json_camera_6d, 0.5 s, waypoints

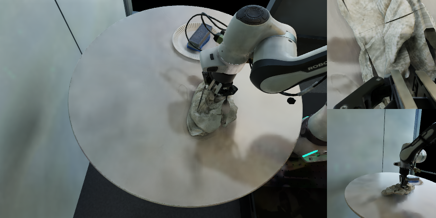R 186 -61 794, -5 45 89, 75 61 -26, 18. Camera 717, 0 -45 -89
{"arm": {"position": [0.186, -0.061, 0.794], "rotation": [0.657, -0.657, 0.368, 0.752, 0.607, -0.258], "gripper": 0.018}}

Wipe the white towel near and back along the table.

{"arm": {"position": [0.138, -0.059, 0.793], "rotation": [0.659, -0.657, 0.366, 0.751, 0.606, -0.264], "gripper": 0.000}}
